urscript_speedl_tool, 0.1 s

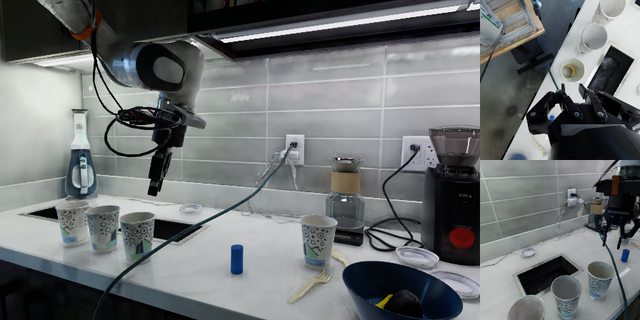R -208 138 649, -26 96 0, -10 -3 99, 36. Camera 327, 0 10 99, 100 0 0

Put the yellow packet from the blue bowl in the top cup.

speedl(in_tool([-0.231, -0.170, -0.050, 0.01, -0.23, -0.24]), a=5)
rq_move(116)
